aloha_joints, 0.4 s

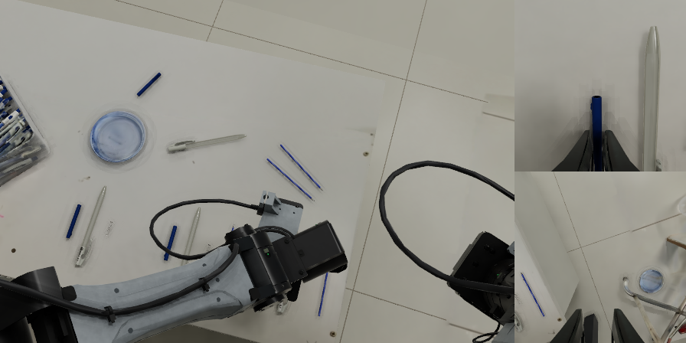R joints -30 84 88 -79 -2 -8, 260 -338 228, 25 -10 -96, -39 -92 0, 20. L joints -53 112 72 -42 -11 -51, 252 -92 21, 23 1 -97, -2 -100 -1, 10. Camera 134 -104 812, 31 7 -95, 22 -97 0
[-0.921, 1.949, 1.255, -0.741, -0.193, -0.890, 0.10, -0.532, 1.473, 1.541, -1.371, -0.038, -0.132, 0.20]

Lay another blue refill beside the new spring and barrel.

[-0.918, 1.912, 1.308, -0.829, -0.191, -0.874, 0.22, -0.532, 1.473, 1.541, -1.371, -0.038, -0.132, 0.21]
